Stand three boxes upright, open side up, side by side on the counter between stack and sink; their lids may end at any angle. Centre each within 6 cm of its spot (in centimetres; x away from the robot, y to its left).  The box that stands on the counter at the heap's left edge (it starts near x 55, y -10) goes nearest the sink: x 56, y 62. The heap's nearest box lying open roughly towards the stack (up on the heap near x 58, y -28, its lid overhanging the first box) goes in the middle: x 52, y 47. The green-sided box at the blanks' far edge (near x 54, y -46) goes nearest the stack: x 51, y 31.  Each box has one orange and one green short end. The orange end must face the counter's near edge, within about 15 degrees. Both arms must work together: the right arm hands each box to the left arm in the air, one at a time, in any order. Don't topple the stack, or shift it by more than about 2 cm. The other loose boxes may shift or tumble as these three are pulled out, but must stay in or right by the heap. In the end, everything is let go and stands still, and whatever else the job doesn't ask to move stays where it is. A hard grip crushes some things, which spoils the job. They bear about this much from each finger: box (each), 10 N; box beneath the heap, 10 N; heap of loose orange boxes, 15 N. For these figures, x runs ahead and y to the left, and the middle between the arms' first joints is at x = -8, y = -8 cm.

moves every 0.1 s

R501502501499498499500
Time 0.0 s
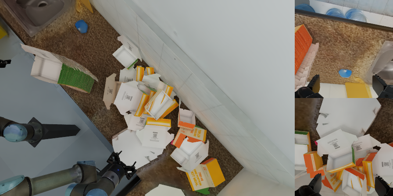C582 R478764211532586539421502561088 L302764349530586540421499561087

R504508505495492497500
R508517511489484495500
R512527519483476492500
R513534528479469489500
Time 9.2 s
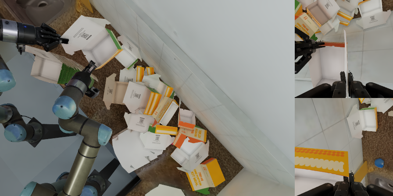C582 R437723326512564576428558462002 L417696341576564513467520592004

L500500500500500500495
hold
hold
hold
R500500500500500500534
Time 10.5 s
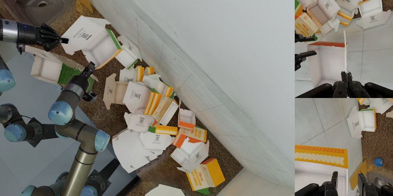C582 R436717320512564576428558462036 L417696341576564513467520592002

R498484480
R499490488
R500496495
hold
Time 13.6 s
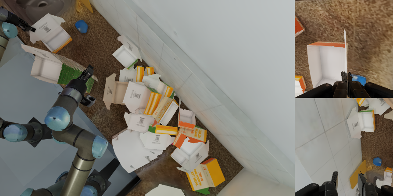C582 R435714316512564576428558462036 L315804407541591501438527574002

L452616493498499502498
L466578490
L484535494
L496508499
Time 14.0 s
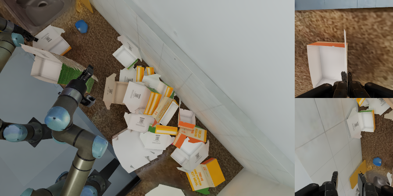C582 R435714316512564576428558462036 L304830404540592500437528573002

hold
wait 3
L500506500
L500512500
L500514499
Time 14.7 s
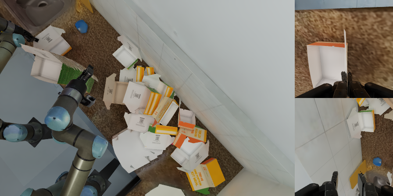C582 R435714316512564576428558462036 L304832404540592500437527573002

L500511499
L500506499500500500534
L500503500500500500534
L500501500500500500534
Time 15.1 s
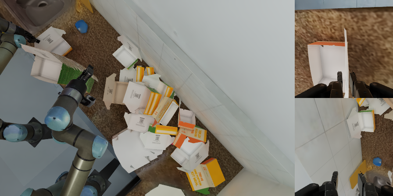C582 R435714316512564576428558462036 L304834404540592500437527573021

L500501500500500500521
L498493500500500500509
L497486500
L494469500
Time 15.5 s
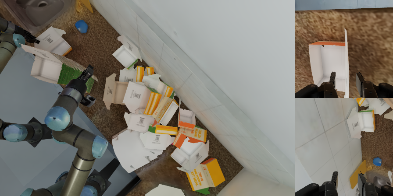C582 R435714316512564576428558462036 L304833404540592500437528573037

L492458500
L492461500
L494471500
L497485500
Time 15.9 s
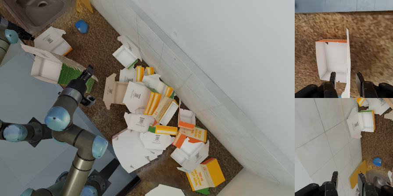C582 R435714316512564576428558462036 L301820404540592500437528573037

L498492500
hold
hold
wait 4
R503509504498499499500
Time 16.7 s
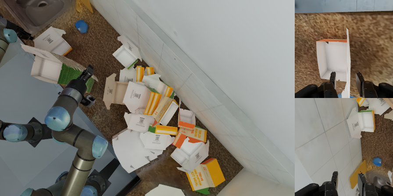C582 R435714316512564576428558462036 L301819404540592500437527573037

R511536517491497497500
R522577534482493494500
R529616546473489492500
R530645547468484491500
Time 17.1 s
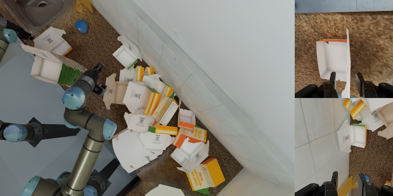C582 R444744328510580559437552442036 L301819404540592500437527573037

R519599529478489494500
R516610523476486494500
R515632518471482494500
R512616515475484495500
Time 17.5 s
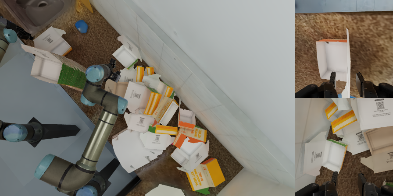C582 R451790337509595531455531416036 L301819404540592500437527573037

R507610505476483497500
R504616498474481498500
R503601498478483499500
R501580493482486500500
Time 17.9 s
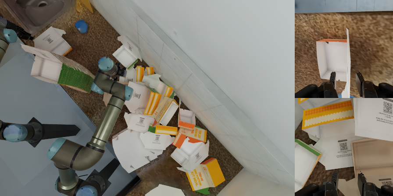C582 R452826336507600505475506404036 L301819404540592500437527573037

R500570491484487501500
R500570490484487501500
R499530495493494501500
R499507499
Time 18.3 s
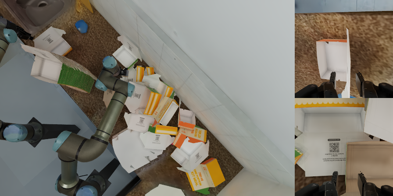C582 R453845333506599491486492401036 L301819404540592500437527573037

hold
R499502501
R499501501
hold
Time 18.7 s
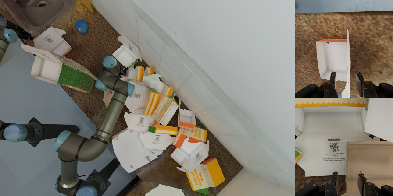C582 R452845334506599490486491401036 L301819404540592500437527573037

hold
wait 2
R501520499
R503556496498499498500
R504571493498499497500
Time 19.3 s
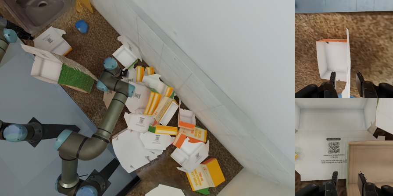C582 R453856333507599489487491401036 L301819404540592500437527573037

R503546494498499498500
R501513498
hold
hold
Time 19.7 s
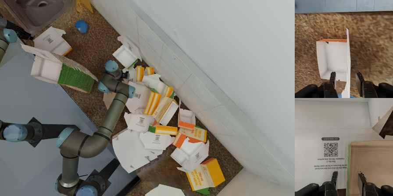C582 R453864332508599488487490401036 L301819404540592500437527573037

hold
hold
R500500500500500500464
R500500500500500500464
R500499500500500500464 L500499500
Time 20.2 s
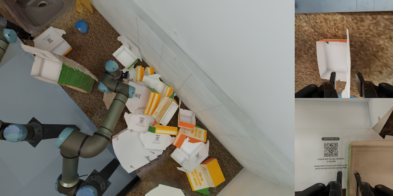C582 R453864332508599488487490401015 L301819404540592500437527573037

R500499500500500500478
R500499500500500500493
hold
R496494502501502501500 L503494500501501500500
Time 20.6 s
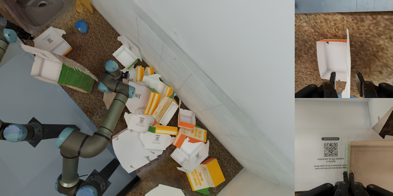C582 R453864332508599488487490401003 L301818404540592500437527573037

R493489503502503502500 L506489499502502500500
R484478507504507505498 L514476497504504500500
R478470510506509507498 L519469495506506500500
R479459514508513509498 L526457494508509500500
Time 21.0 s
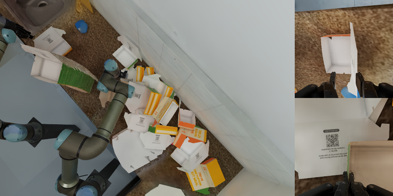C582 R447856335501600493479494403003 L306809403540591503442523578037

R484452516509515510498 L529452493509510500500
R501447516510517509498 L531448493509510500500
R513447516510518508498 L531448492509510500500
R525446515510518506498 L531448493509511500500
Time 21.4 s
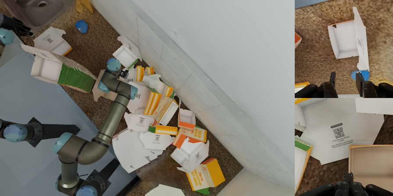C582 R448838341489599507458502409000 L317791400541591508453514587037

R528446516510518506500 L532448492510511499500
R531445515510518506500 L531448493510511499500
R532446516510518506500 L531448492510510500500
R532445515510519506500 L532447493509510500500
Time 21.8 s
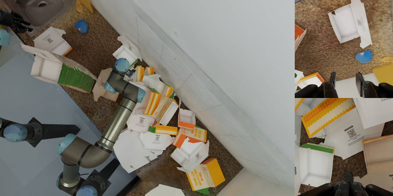C582 R459818347485596522438508422000 L329771398543589514465502594037

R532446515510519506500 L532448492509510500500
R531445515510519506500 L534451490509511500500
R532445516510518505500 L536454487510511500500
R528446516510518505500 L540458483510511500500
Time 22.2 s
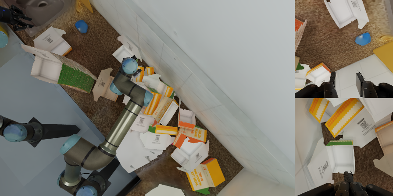C582 R471798352486591538421512440000 L341753394546587519478491597037

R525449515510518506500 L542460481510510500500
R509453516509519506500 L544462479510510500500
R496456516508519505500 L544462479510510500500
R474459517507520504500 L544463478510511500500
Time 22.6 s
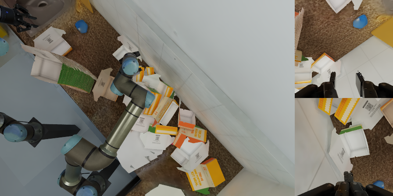C582 R474781358490585551408512463000 L357739386549584523491478597037

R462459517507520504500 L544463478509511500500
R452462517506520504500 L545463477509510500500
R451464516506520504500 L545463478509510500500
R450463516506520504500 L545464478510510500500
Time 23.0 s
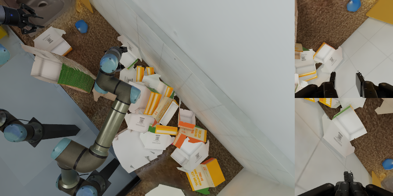C582 R457767364500581559401509489000 L373725378552581527503467594037

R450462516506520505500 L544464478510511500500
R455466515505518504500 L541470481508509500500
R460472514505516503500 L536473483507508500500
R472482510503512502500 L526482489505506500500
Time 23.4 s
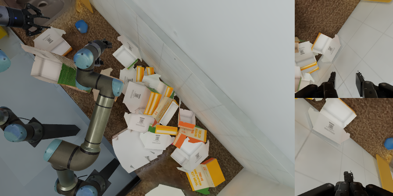C582 R442755370510577563401504512000 L387713371556578529514457589037

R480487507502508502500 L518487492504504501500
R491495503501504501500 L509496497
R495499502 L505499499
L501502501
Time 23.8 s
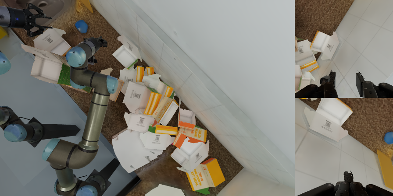C582 R438753371513576563401502517000 L391710369556577530516454588037

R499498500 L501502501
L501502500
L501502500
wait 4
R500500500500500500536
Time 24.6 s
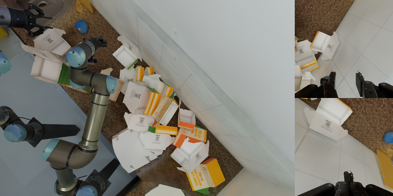C582 R438753371513576564401502517000 L391711369556577530516455588037

R500500500500500500536
R500500500500500500536
R500500500500500500525
R500500500500500500513
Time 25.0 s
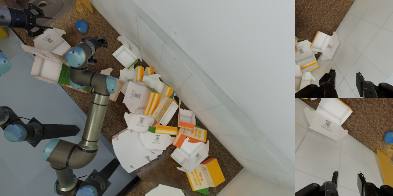C582 R438753371513576564401502517036 L391711369556577530516455588037

hold
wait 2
R500503500499499500500
R501510499497497498500
R503522499494494496500
